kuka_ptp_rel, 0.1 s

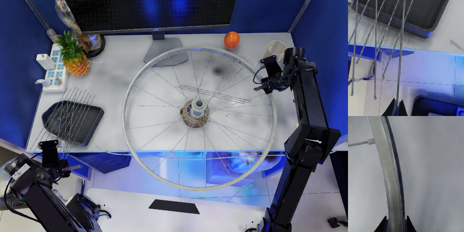R joints -4 130 120 -58 -11 -29, 534 -310 81, 34 15 -93, 44 -90 1, 13. L joints 57 43 32 -56 22 40, 147 410 81, 49 10 -87, 22 -98 1, 2. Camera 12 -14 886, 40 7 -91, 11 -99 -2

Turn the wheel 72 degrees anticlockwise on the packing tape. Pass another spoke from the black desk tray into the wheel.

R: GRIP(0.0)
L: GRIP(0.0)
